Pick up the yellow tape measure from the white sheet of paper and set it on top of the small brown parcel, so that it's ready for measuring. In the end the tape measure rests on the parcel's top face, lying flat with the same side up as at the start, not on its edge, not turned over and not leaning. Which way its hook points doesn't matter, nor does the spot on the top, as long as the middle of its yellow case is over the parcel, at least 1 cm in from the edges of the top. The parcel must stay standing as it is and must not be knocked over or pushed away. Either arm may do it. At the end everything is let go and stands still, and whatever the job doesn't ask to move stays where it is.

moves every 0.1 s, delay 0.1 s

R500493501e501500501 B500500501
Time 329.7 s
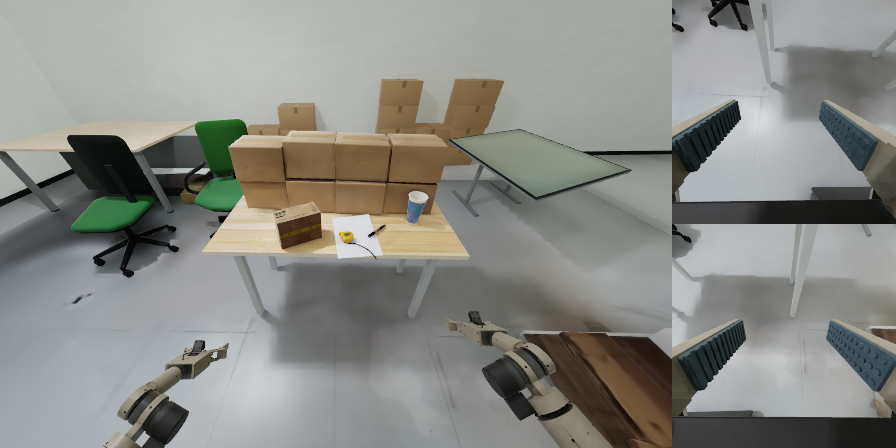C537 R606685351503575566600498498077e612637236 L390705341501573568600498501076e385639222 E500538

R500475503503501499500e502499503
R500454503505503499500e504498505
R499440500506504499500e505498509
R499432496508504500500e506497509
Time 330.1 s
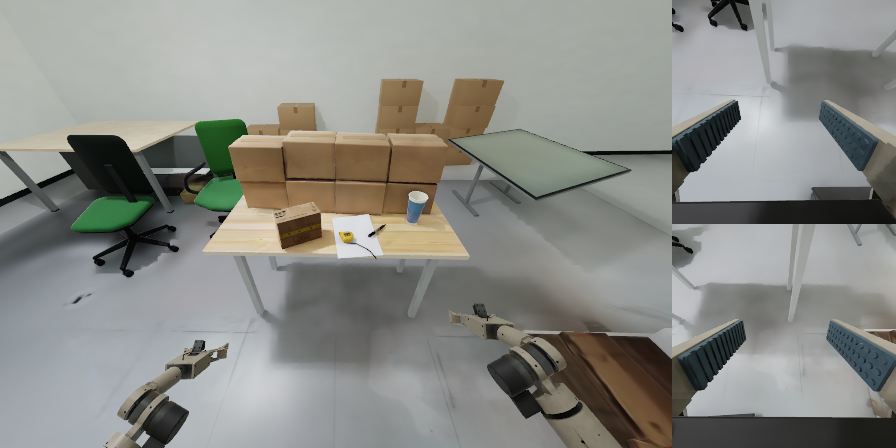C537 R606663351508569572600497493077e614636238 L390705341501573568600498501076e385639222 E500538

R499435490508504501500e506497509
R500444487507504501500e505497509
R501457487505504502500e504497507
R501475491503502501500e503498504
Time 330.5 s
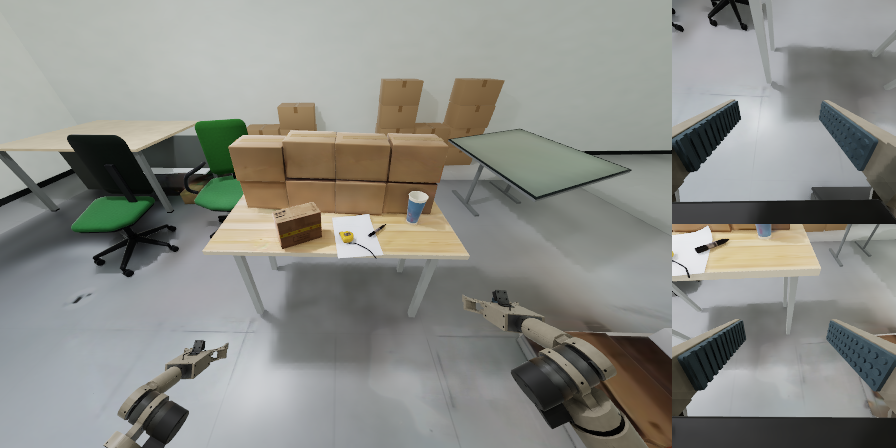C537 R606641346511563577599500486077e615635241 L390705341501573568600498501076e385639222 E500538

R500491497e501500500
hold
hold
hold
